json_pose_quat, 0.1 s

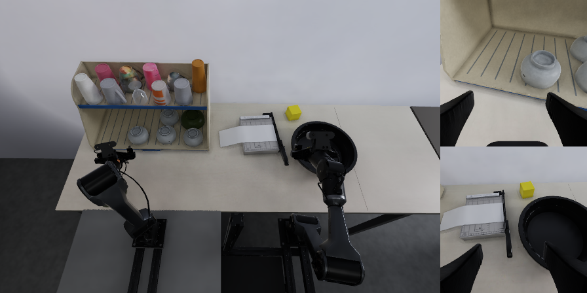R 261 -322 281, 76 -2 -65, -2 -100 0, 80. L 340 477 119, 82 21 -53, 22 -97 -4, 94. Camera -181 33 1017, 52 -2 -86, -1 -100 2
{"right": {"position": [0.261, -0.322, 0.281], "rotation": [0.006, 0.908, -0.009, 0.419], "gripper": 0.080}, "left": {"position": [0.340, 0.477, 0.119], "rotation": [0.073, -0.871, -0.085, -0.479], "gripper": 0.094}}

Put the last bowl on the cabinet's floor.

{"right": {"rotation": [0.005, 0.908, -0.009, 0.418], "gripper": 0.081}, "left": {"position": [0.302, 0.484, 0.119], "rotation": [0.064, -0.866, -0.075, -0.491], "gripper": 0.095}}
